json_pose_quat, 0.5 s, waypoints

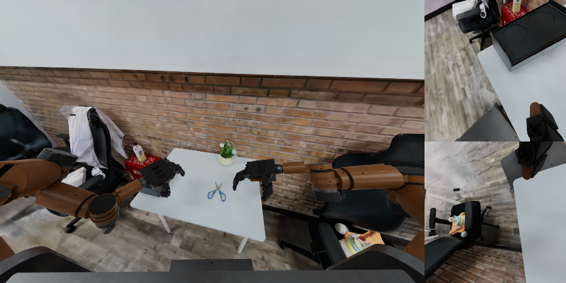R 458 -236 155, -39 -19 -90, -80 -42 43, 131, tips -94 -52 164, -165 -191 132, -143 -215 127, -37 -90 44, -19 -109 35. L 528 246 130, 3 13 -99, 100 -2 3, 115, tips -96 60 160, -151 180 144, -127 201 140, -37 90 42, -19 109 35. Base. Camera 91 0 743, 82 -1 -57, -1 -100 0
{"right": {"position": [0.458, -0.236, 0.155], "rotation": [0.185, 0.834, -0.505, -0.122], "gripper": 0.131, "thumb": [-0.094, -0.052, 0.164], "index": [-0.165, -0.191, 0.132], "middle": [-0.143, -0.215, 0.127], "ring": [-0.037, -0.090, 0.044], "little": [-0.019, -0.109, 0.035]}, "left": {"position": [0.528, 0.246, 0.130], "rotation": [0.038, -0.713, -0.698, -0.058], "gripper": 0.115, "thumb": [-0.096, 0.060, 0.160], "index": [-0.151, 0.180, 0.144], "middle": [-0.127, 0.201, 0.140], "ring": [-0.037, 0.090, 0.042], "little": [-0.019, 0.109, 0.035]}, "base": [0.000, 0.000, 0.000]}

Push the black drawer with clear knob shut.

{"right": {"position": [0.457, -0.237, 0.156], "rotation": [0.186, 0.834, -0.506, -0.121], "index": [-0.165, -0.191, 0.133], "middle": [-0.144, -0.215, 0.126], "ring": [-0.037, -0.090, 0.043], "little": [-0.019, -0.109, 0.034]}, "left": {"position": [0.522, 0.234, 0.186], "rotation": [0.035, -0.717, -0.694, -0.060], "gripper": 0.150, "thumb": [-0.096, 0.048, 0.166], "index": [-0.182, 0.207, 0.116], "middle": [-0.158, 0.230, 0.112], "ring": [-0.037, 0.090, 0.043], "little": [-0.018, 0.109, 0.035]}, "base": [0.000, 0.000, -0.002]}
